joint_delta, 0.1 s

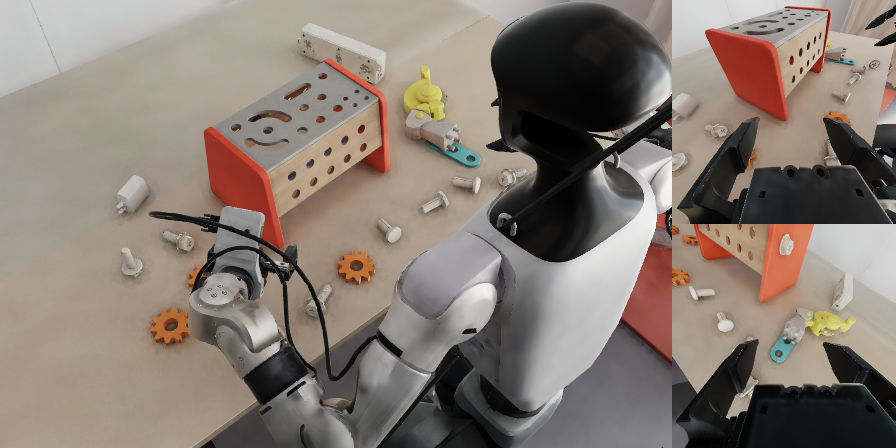R joints 11 -48 -25 -21 22 18 52, 267 -215 92, 67 55 -50, 72 -65 25, 75. L joints 6 52 31 -21 -31 33 -63, 253 216 109, 62 -66 -42, -74 -67 -3, 74. Camera -220 415 780, 52 -35 -78, -55 -83 0

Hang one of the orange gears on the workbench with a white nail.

R502498509517470438516494 L454518453576531507517499
